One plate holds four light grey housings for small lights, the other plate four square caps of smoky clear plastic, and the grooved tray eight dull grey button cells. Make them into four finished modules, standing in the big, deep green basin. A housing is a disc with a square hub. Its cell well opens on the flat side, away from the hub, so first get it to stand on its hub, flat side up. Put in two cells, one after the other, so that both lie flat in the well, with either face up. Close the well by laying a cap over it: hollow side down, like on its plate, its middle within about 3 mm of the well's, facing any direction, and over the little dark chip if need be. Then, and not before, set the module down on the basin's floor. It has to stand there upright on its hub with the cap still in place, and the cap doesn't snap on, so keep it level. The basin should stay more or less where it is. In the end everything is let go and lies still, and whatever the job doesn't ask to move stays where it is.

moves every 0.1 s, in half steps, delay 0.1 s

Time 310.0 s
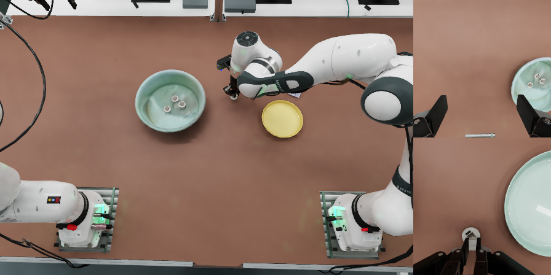C571 R531752390500600500588500548016e610626323 L379658417505600503600495500089e378597295

R488514503
R488512503
R489512505
R489512505
R489512505
R490512503
R490512503
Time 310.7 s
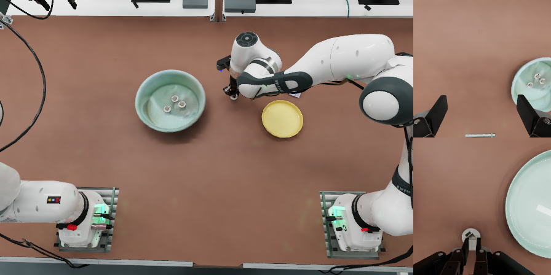C571 R531753390500600500588500548016e610627324 L379658417505600503600495500089e378597295

R490510503
R492508503
R494506503
R494506503
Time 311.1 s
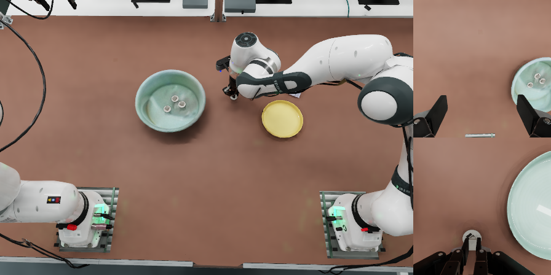C571 R530754390500600500588500548016e610627324 L379658417505600503600495500089e378597295

R494506501
R494506501
R496504500
R496504500
